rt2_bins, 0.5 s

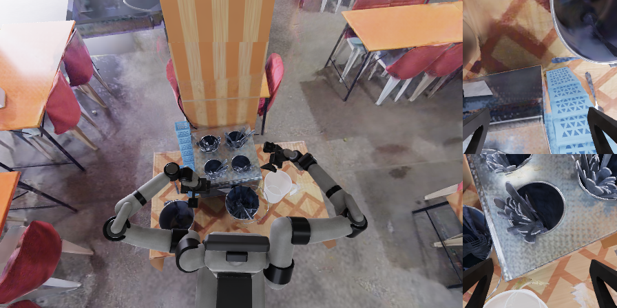R 467 -136 331, 16 70 -70, 98 -19 4, 89. L 307 188 268, 1 1 -100, -2 100 1, 89. Camera -121 23 1398, 50 0 -87, 4 -100 2

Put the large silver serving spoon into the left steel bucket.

0 126 121 129 128 128 124 0 128 128 128 128 128 128 1
